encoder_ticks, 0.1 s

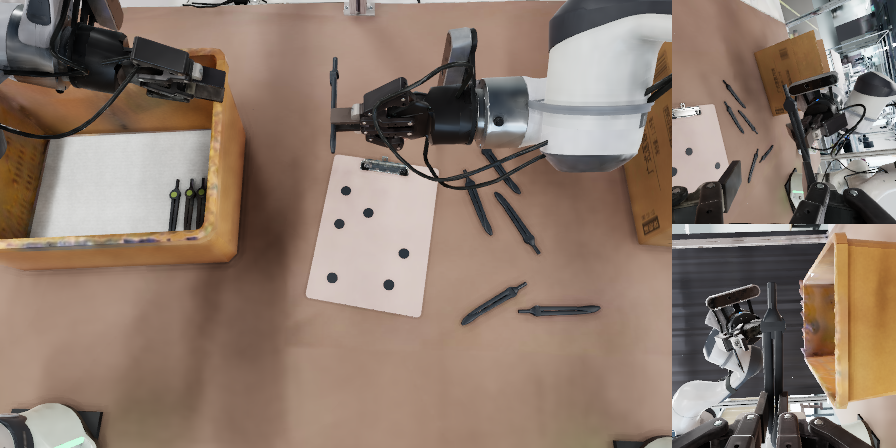R joints 18 15 17 -121 110 117 -50, 456 12 343, -3 100 -5, -1 -5 -100, 12. L joints -10 -1 -6 -128 -81 114 48, 489 174 367, -1 -94 -35, -27 -33 90, 55. Camera 134 -24 853, 33 7 -94, 4 -100 -6
2251,2218,2236,673,3301,3378,1479,12,1937,2038,1975,591,1131,3349,2589,55

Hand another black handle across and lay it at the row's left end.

2258,2307,2250,755,3359,3338,1426,0,1919,2153,1950,632,939,3309,2557,56
